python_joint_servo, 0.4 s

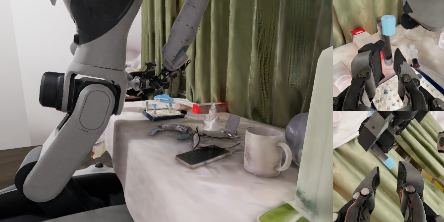R joints 15 -84 -66 -110 -132 19 46, 301 94 222, 26 89 -37, -53 45 72, 25. L joints 108 -60 -62 -93 79 -6 36, 306 119 168, 80 -60 1, -60 -80 1, 12. Camera -143 -942 259, 38 90 -21, 92 -39 0
right.servo_j([0.264, -1.465, -1.148, -1.922, -2.308, 0.327, 0.797])
right.gripper.move(0.025)
left.servo_j([1.879, -1.048, -1.088, -1.621, 1.386, -0.104, 0.636])
left.gripper.move(0.012)

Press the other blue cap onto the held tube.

right.servo_j([0.355, -1.323, -0.899, -2.011, -1.474, 0.224, 0.302])
right.gripper.move(0.026)
left.servo_j([1.880, -1.048, -1.088, -1.620, 1.386, -0.104, 0.634])
left.gripper.move(0.000)
